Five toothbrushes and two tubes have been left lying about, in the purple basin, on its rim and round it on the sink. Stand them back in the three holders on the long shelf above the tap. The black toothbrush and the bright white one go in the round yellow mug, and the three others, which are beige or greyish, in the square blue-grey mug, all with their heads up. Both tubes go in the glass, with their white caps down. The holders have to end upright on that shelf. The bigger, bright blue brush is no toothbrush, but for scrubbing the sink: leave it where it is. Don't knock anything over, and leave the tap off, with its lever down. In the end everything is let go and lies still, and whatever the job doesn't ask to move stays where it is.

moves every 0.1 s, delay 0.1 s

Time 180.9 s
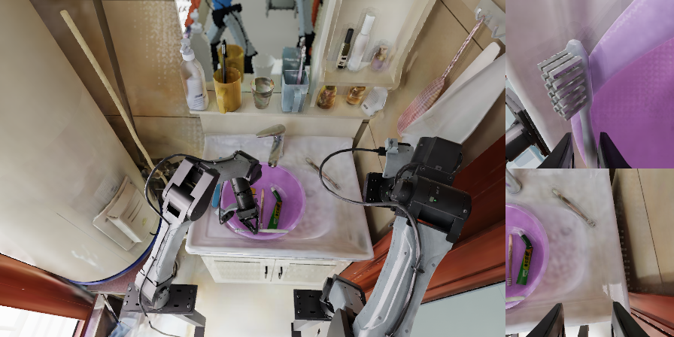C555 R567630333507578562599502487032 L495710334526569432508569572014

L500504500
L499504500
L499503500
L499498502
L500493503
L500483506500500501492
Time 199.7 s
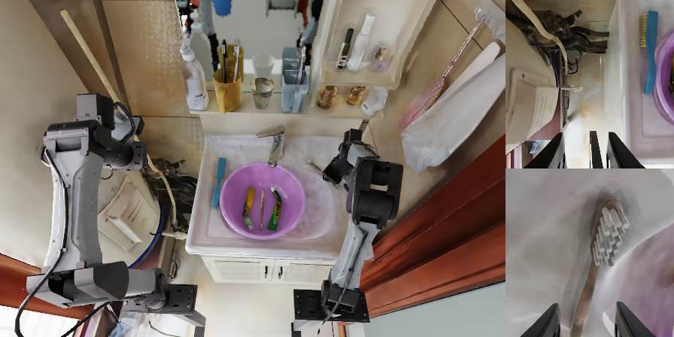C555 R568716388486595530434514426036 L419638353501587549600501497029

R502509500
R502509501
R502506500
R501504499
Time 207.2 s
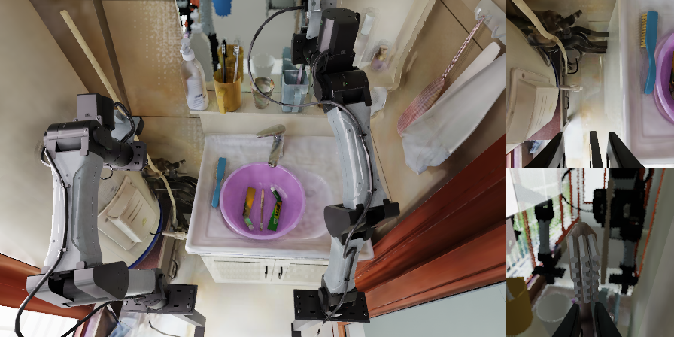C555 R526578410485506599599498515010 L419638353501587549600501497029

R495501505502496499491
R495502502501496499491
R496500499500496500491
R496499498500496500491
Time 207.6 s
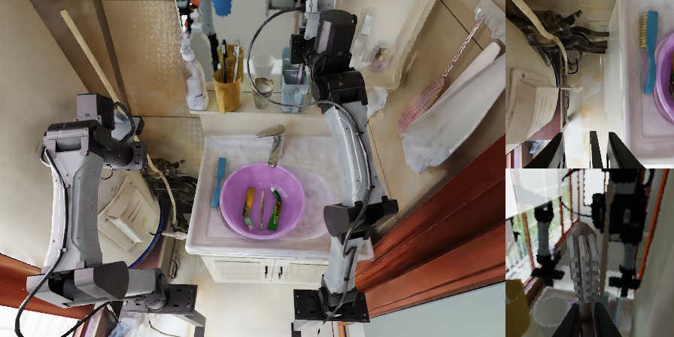C555 R525579412485505599599497515010 L419638353501587549600501497029

R497497496501496500491
R497497496501496500491
R496497496500496500491
R498494494501497500491
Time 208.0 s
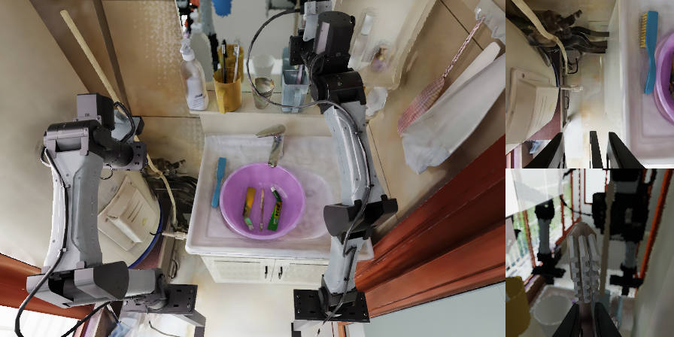C555 R525580413484506599599497516010 L419638353501587549600501497029

R500492494
R501491495
R501491495
R501491495
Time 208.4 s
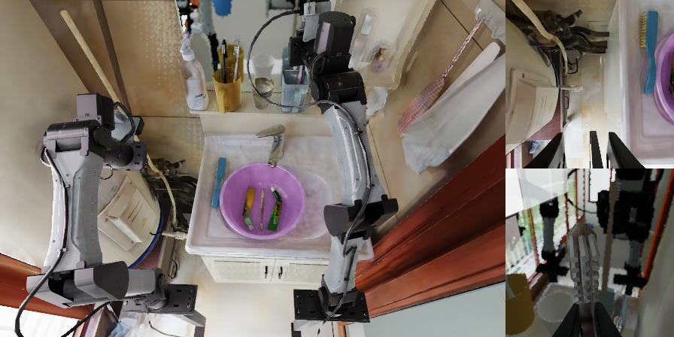C555 R524581413482507598598497519010 L419638353501587549600501497029

R501492495
R501495497
R501496497
R501497497
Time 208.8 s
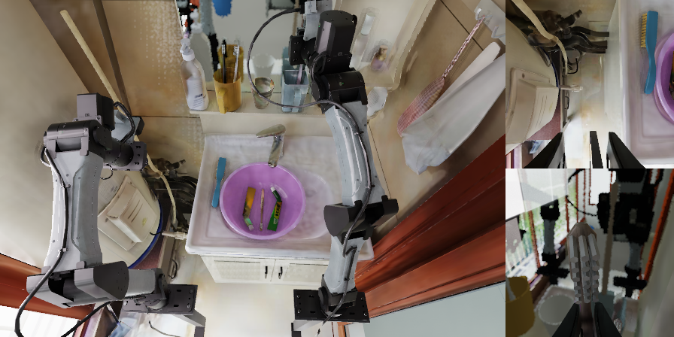C555 R524579413481505598598497519010 L419638353501587549600501497029

R501498498
R501498498
R501498498
R501498498
R501498498
R501498499
R500500499
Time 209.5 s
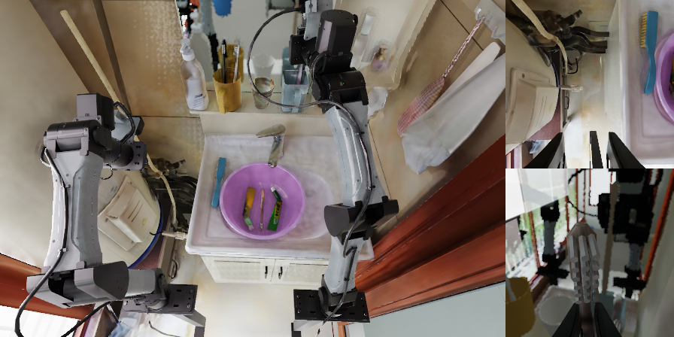C555 R524579412481505598598497519010 L419638353501587549600501497029

hold
hold
R499503502
R499504503
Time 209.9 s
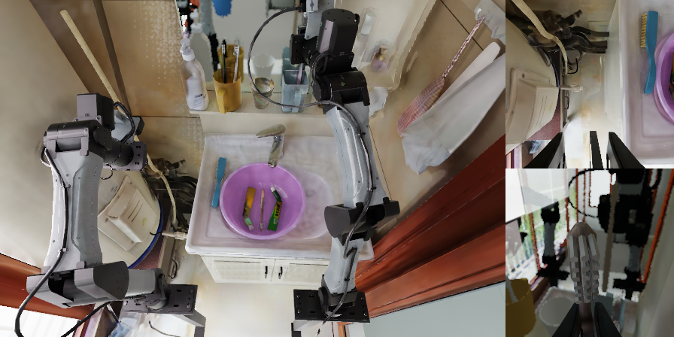C555 R524578411481504598598497519010 L419638353501587549600501497029

R499504503
R499504503
R499509505498500500491
R498515507496500500491
R497526510493500499491
R496533512491499499491
R495543515488499498491
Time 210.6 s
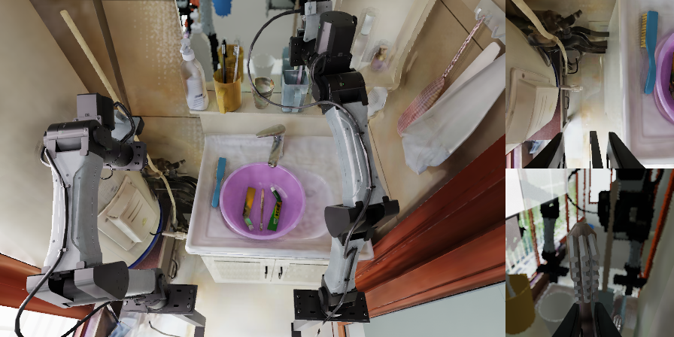C555 R524581413481508598598497519010 L419638353501587549600501497029

R495547516487499498491
R496539514489500498491
R495542516488500498491
R495544518488500498491
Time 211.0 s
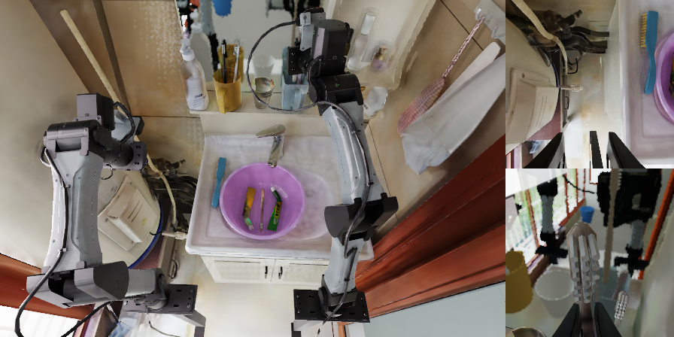C555 R524589415482516597598497519010 L419638353501587549600501497029

R495542519490500499491
R495540518490499499491
R495537516491499499491
R495535515491499499491
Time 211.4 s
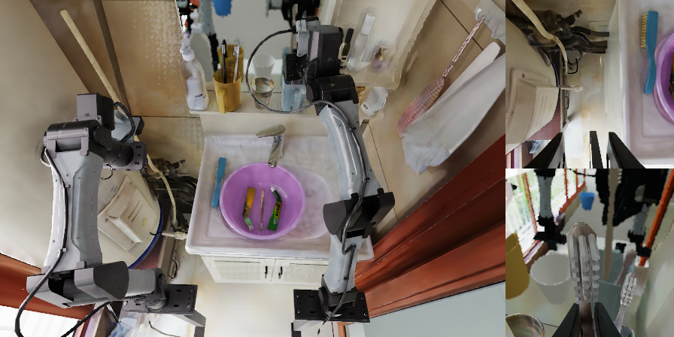C555 R523598417482525595598497519010 L419638353501587549600501497029

R495530513493500499491
R495529513493499499491
R496528512493500499491
R496529512493500499491
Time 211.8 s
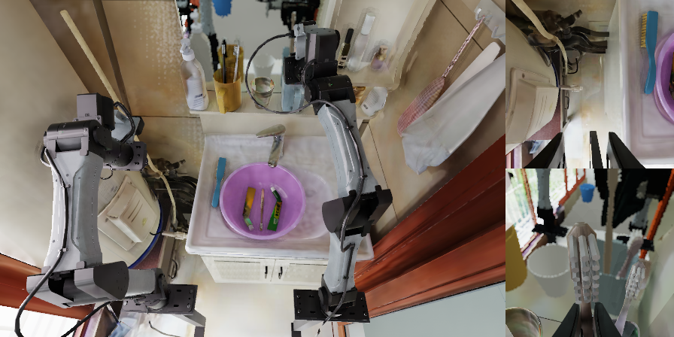C555 R523601419482528594598497520010 L419638353501587549600501497029

R496528512493499499491
R496526512494499499491
R495527512494499499491
R495524511495499500491
